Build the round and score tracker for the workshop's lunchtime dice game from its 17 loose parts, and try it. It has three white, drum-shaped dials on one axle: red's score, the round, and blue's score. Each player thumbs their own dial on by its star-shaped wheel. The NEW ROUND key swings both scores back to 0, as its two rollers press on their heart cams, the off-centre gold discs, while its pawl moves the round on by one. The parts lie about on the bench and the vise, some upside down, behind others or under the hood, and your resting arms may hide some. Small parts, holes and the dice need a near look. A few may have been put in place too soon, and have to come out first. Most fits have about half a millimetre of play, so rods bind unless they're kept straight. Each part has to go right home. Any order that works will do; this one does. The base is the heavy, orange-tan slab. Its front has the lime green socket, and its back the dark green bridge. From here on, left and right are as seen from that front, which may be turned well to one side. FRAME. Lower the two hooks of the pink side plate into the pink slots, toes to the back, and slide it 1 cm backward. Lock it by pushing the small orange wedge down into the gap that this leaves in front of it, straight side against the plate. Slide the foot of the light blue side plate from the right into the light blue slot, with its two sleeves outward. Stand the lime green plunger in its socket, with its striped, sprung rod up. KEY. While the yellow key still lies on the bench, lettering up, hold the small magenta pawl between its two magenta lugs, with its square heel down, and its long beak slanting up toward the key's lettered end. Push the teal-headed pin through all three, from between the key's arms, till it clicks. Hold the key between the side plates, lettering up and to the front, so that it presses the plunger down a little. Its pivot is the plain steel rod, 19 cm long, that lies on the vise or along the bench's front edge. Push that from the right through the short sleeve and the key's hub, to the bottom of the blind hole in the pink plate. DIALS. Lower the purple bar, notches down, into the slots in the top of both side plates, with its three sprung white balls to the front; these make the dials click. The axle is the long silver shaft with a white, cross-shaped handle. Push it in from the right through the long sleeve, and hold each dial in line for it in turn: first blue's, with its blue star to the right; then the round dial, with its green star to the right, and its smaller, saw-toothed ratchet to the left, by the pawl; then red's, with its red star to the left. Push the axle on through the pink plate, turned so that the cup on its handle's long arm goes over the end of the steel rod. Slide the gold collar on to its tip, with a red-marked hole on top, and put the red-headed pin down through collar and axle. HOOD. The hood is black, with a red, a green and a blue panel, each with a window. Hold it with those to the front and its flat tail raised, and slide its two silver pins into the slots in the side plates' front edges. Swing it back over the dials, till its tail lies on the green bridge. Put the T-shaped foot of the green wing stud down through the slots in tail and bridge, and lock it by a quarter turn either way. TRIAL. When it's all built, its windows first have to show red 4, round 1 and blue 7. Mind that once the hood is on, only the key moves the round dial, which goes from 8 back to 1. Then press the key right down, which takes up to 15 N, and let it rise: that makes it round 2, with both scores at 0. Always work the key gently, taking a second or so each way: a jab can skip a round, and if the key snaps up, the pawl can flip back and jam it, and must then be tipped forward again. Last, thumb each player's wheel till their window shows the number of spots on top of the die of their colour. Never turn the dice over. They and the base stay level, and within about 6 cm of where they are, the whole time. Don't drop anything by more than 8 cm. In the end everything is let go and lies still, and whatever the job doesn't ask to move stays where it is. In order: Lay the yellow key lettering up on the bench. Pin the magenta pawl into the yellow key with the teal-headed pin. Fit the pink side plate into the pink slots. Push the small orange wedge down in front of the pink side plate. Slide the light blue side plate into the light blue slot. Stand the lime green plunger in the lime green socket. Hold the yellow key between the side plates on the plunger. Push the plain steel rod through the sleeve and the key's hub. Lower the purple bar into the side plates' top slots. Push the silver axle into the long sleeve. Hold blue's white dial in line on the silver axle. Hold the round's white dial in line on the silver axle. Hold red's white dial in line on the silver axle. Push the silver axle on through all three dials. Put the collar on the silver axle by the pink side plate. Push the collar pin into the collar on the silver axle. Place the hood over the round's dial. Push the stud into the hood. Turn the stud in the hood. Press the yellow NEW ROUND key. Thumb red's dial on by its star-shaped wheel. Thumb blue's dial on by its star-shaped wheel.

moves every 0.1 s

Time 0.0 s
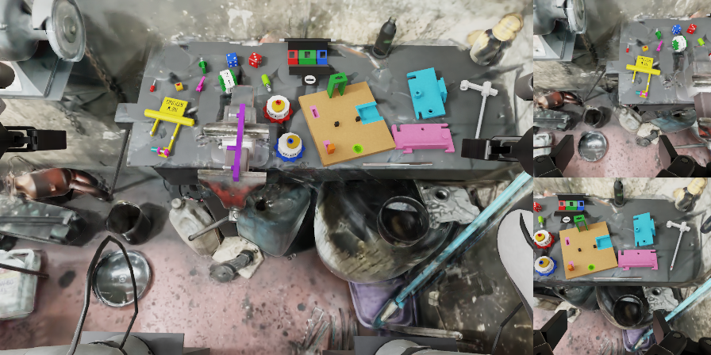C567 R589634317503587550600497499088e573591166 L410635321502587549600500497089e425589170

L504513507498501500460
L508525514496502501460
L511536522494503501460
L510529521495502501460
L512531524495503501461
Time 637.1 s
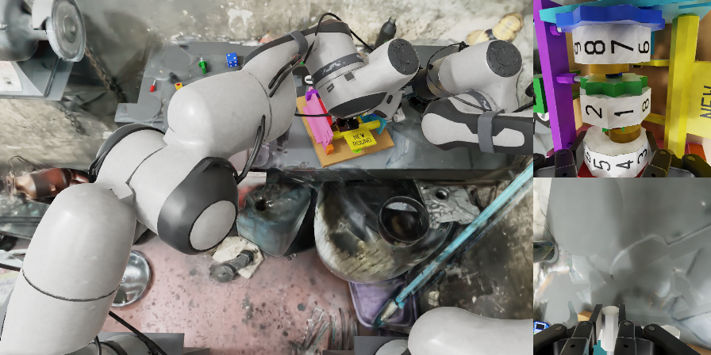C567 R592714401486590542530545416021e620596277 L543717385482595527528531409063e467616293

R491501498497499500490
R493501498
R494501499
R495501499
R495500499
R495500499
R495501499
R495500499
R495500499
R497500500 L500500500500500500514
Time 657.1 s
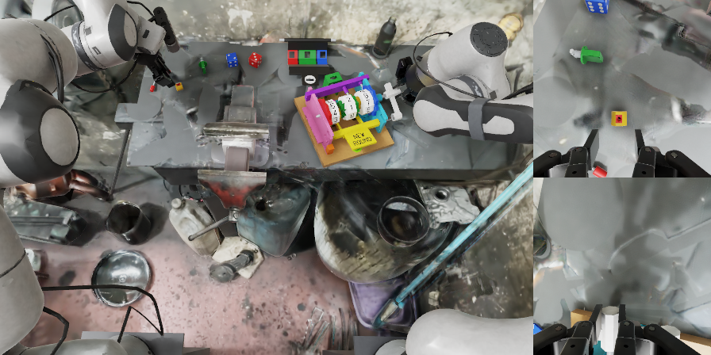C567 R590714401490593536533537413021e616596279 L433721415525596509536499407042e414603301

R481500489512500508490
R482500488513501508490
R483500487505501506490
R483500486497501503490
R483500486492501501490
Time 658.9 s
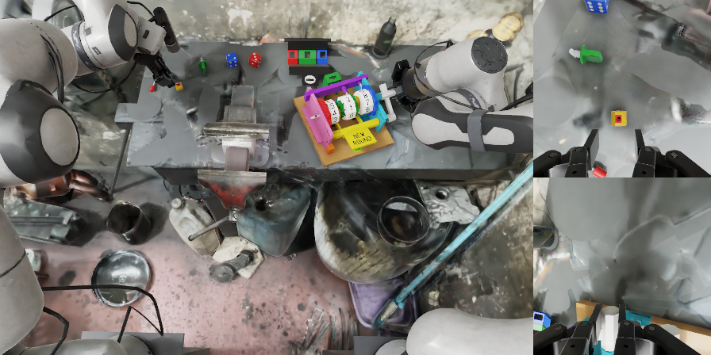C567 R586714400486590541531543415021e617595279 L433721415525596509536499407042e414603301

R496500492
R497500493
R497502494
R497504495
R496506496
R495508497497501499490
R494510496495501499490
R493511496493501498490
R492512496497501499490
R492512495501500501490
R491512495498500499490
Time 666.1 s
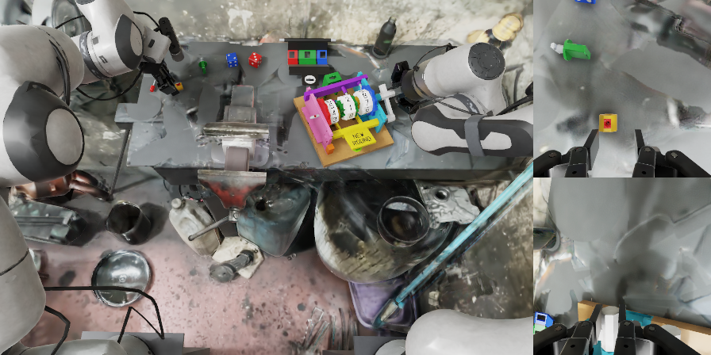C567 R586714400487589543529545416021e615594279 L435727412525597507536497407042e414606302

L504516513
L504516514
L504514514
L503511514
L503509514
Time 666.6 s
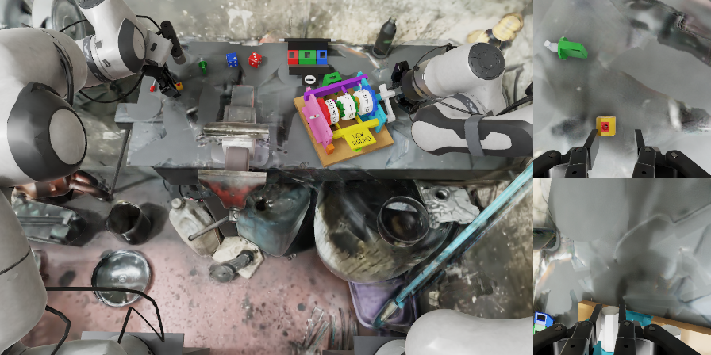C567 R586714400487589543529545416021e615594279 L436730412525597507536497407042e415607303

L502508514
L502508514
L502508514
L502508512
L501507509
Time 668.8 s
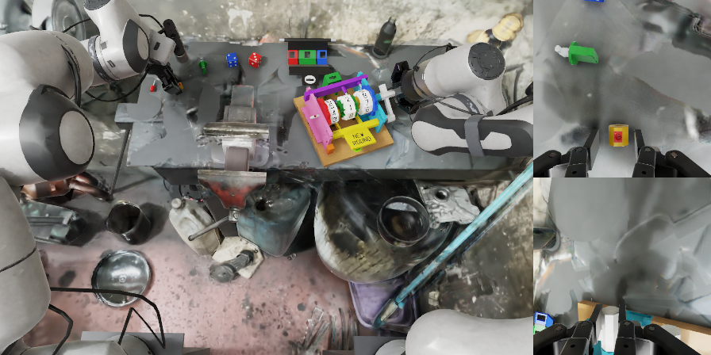C567 R586714400487589543529545416021e615594279 L436732416525596509537500407042e415610304

L500500497
L500500498
L500500498
hold
hold
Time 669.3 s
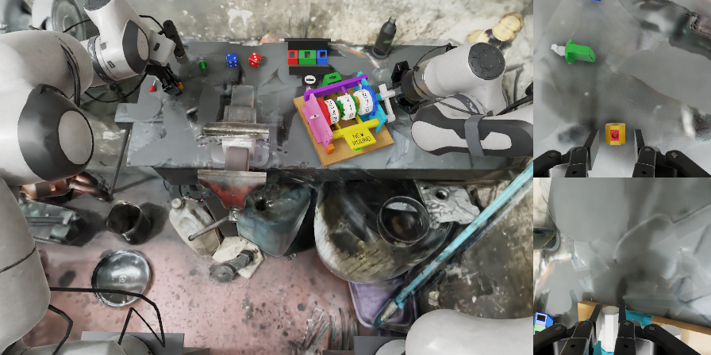C567 R586714400487589543529545416021e615594279 L436732415524597509536499407042e415610304

hold
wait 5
L500500500500500499460
L500500500500500499460
L500500500500500499462
L501500500500500499472
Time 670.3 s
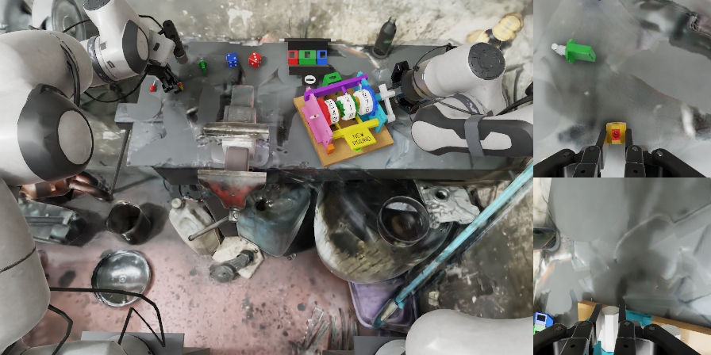C567 R586714400487589543529545416021e615594279 L436732415524597509537499407021e415610304

L501500500500500499479
L501500500500500499480
L502500500500500499479
hold
L502500500
L502500500
L502500500
L502496501
L501492501
L501476501
L500461501
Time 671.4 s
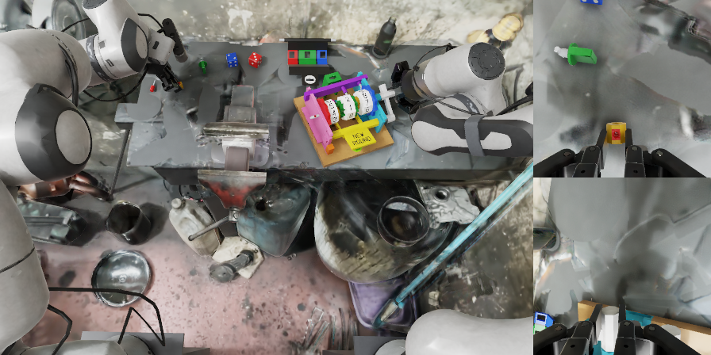C567 R586714400487589543529545416021e615594279 L436729415525596509537499407021e415609304

L499465501
L499475500
L499488498
L500499497
L500502498
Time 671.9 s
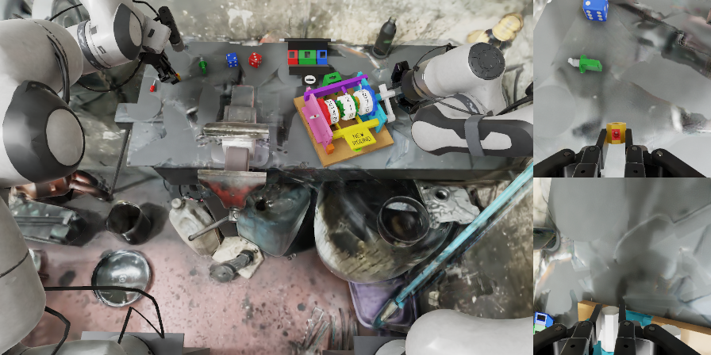C567 R586714400487589543529545416021e615594279 L436721415525596509536499407021e415605301

hold
hold
L499499502
L500499502
L500499502
L500499502
L500499502
L500499502
L500499502
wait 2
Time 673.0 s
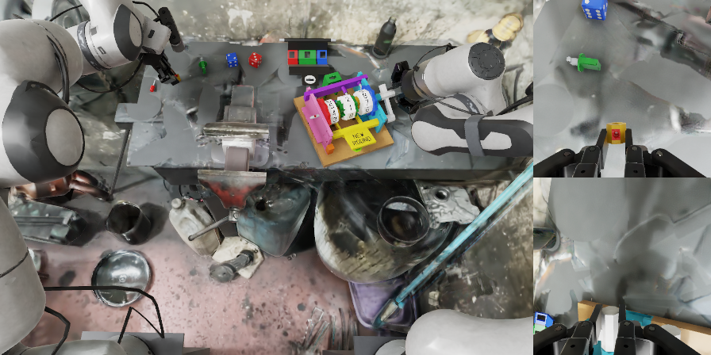C567 R586714400487589543529545416021e615594279 L436721415525596509537499407021e415604301

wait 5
L500489498
L501478495
L501467492
L502461487
L514454476
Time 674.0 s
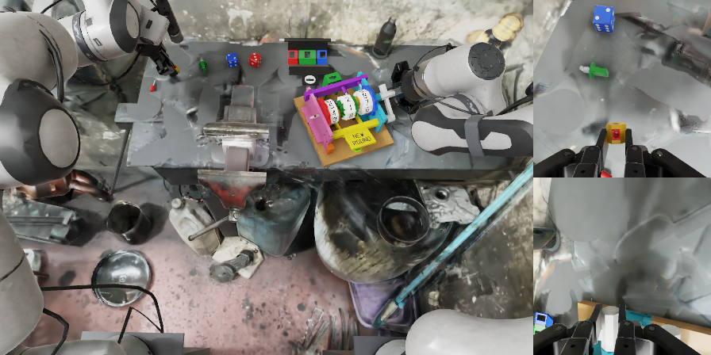C567 R586714400487589543529545416021e615594279 L437713417525596512537501407021e416600299

L526449466497502500490
L535455461497502500490
L538463460497502500490
L538472461496501501490
L526484468496500501490
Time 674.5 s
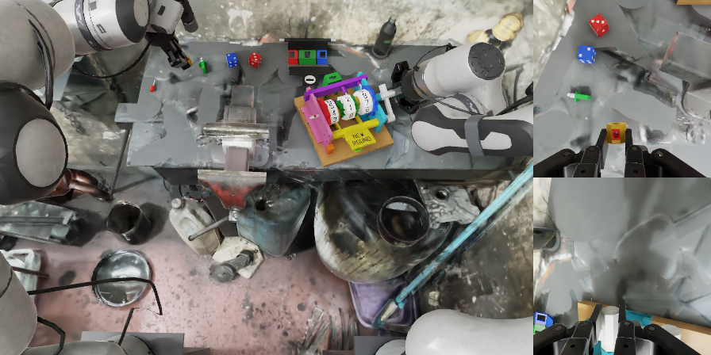C567 R586714400487589543529545416021e615594279 L450697409526596511535501406021e420589291

L526489470497500501490
L529490471
L534489470
L527491476
L529491476
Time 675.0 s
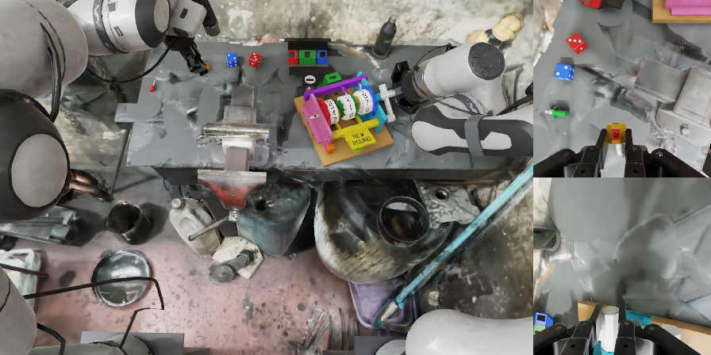C567 R586714400487589543529545416021e615594279 L462693401525596509535499406021e424584286

L531493477
L536494476
L528496481
L530497481
L531499481501500501490
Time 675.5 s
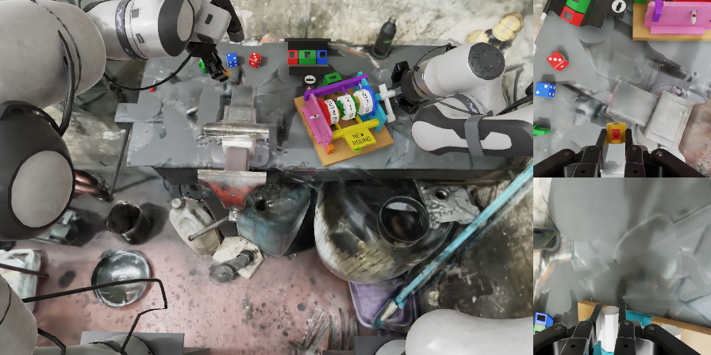C567 R586714400487589543529545416021e615594279 L475691395526596508535498406021e428581282

L536499480
L528500484
L529501484
L530503484
L535505482501501502490
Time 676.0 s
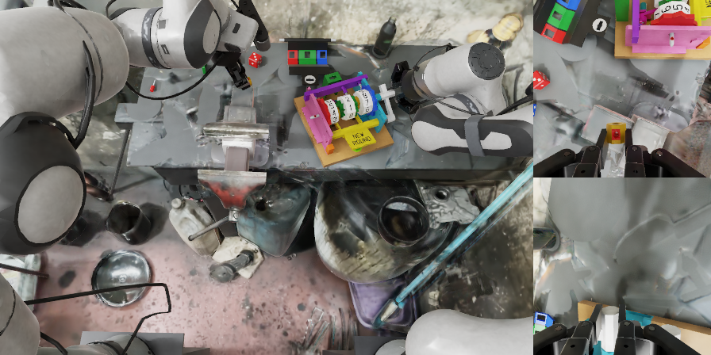C567 R586714400487589543529545416021e615594279 L489691389527596507535497406021e432580281

L526505486
L528507487502501503490
L529510488502501503490
L533513487502500502490
L537517487
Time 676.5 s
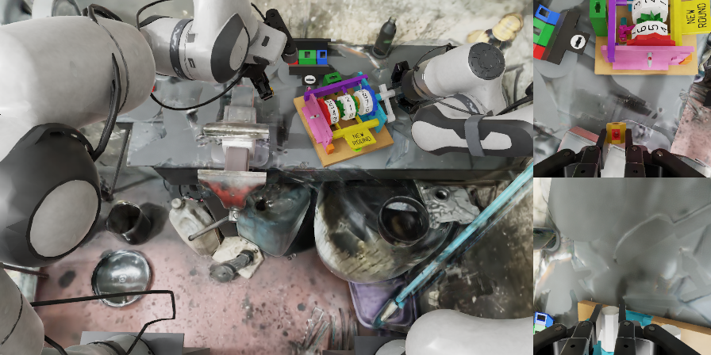C567 R586714400487589543529545416021e615594279 L503693382526596507534498406021e436580280

L539522488
L533523492
L532528495501501502490
L530531497
L527530500
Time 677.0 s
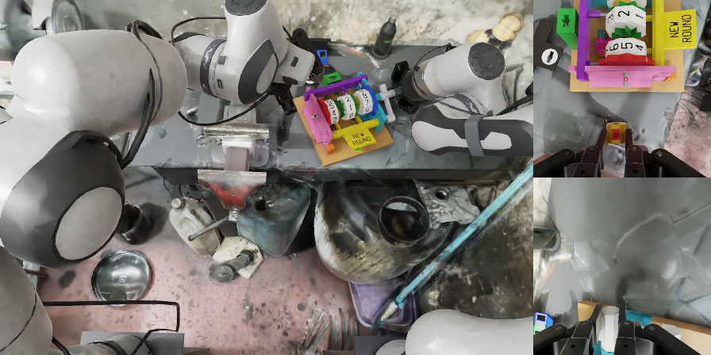C567 R586714400487589543529545416021e615594279 L516700376526596507534497406021e441583282

L524530504
L520528507
L515526509502501502490
L512523510502501502490
L508517511503501502490
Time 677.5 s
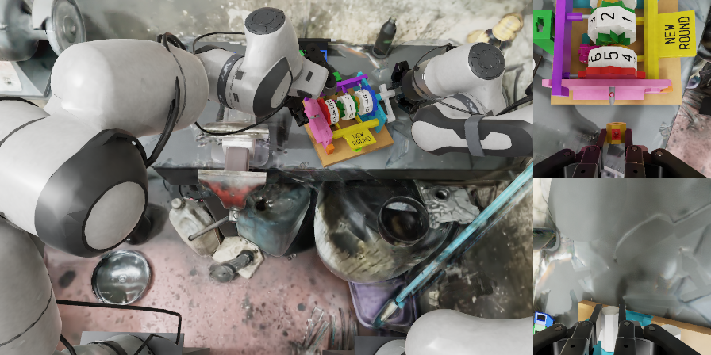C567 R586714400487589543529545416021e615594279 L523708375526596506533497406021e445588285

L506515511503501502490
L504514511502500502490
L503515510
L503515510
L503516510502501502490
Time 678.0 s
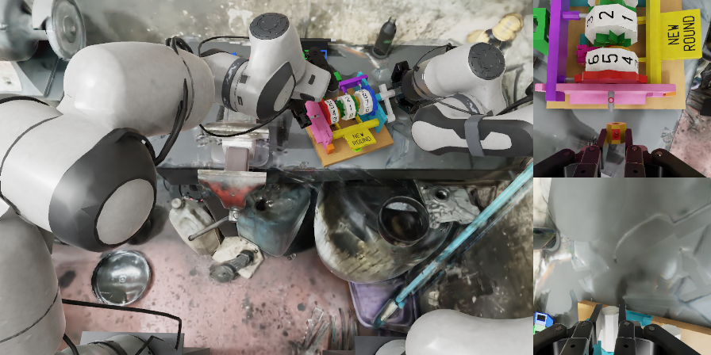C567 R586714400487589543529545416021e615594279 L524711375525597506533497406021e446590287

L504516509503501502490
L503513509503501502490
L502510509
L501508509
L500506509
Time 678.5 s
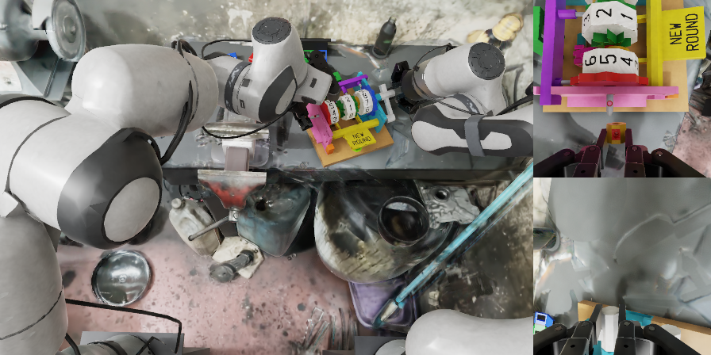C567 R586714400487589543529545416021e615594279 L525714376525597506533498406021e447591288

L500506508
L500506508
L500506506
L501505505
L500503503
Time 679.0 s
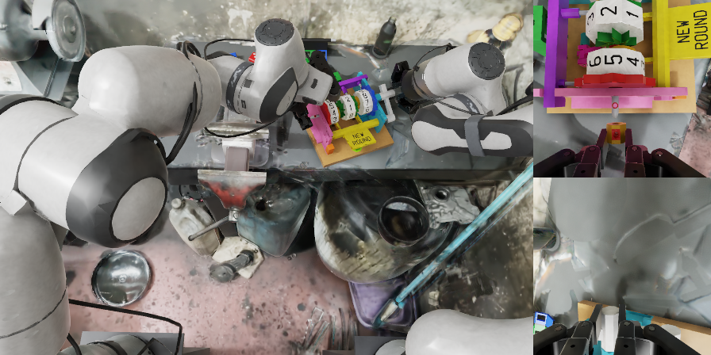C567 R586714400487589543529545416021e615594279 L525715377524597508533500405021e448593288

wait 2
L499498499
L500498499
L500499498
L499499498
L499499498
L499499498
L499499498
L499499498
L499499498
L499499498
L499499498
L499499498
L499499498
L499499498
L499499498
L498498497
L500498498
L502498499
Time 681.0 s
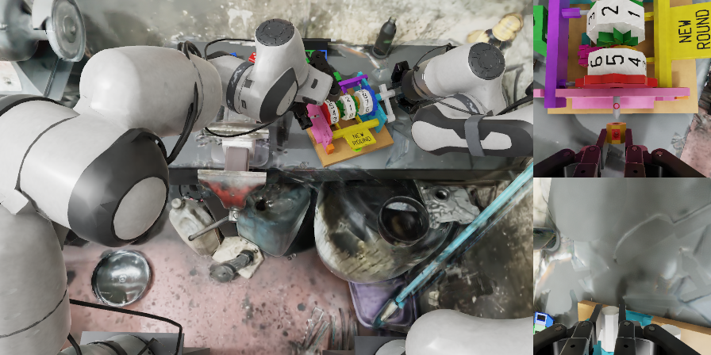C567 R586714400487589543529545416021e615594279 L525715378524597508532500405021e448593289

L502498500
L502499499
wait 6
L501500501
L503500501
L504500502
L505500502
L505500503
L505500504
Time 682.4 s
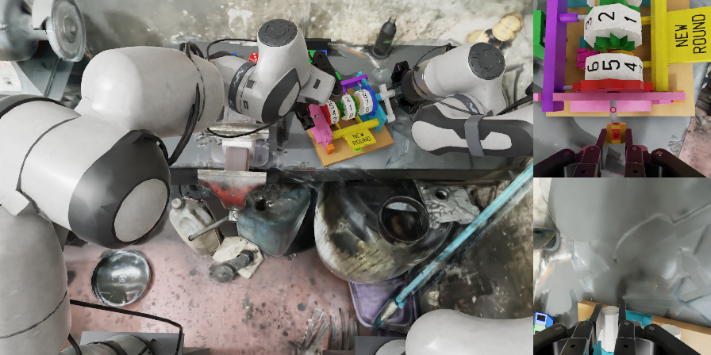C567 R586714400487589543529545416021e615594279 L527715377524597508533500405021e449593288

L506501505
L507501506
L508501506
L510502506
L511502507
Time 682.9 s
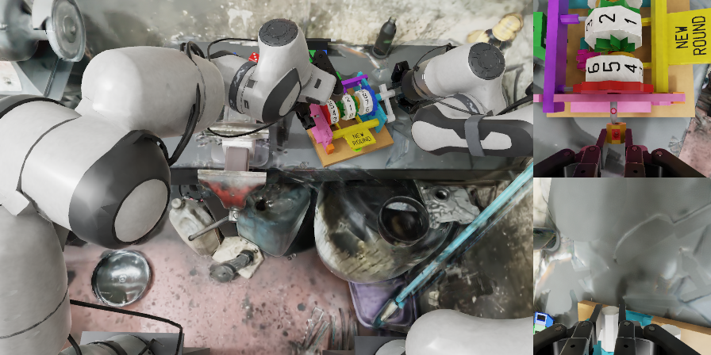C567 R586714400487589543529545416021e615594279 L527715377524597509533500406021e449593288

L513502508
L515502508
R499501501 L516502509
R499502501 L518502509
R498502501 L519502509
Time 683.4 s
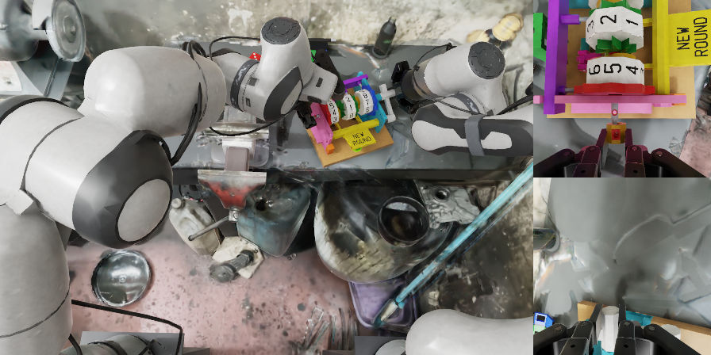C567 R586714400487589543529545416021e615594279 L527715378523597508533500406021e449593289

R498502501 L520502509
R499501501 L519501508
R499501501 L517501507
R499501501 L500500500
R499501501 L500500500500500500490
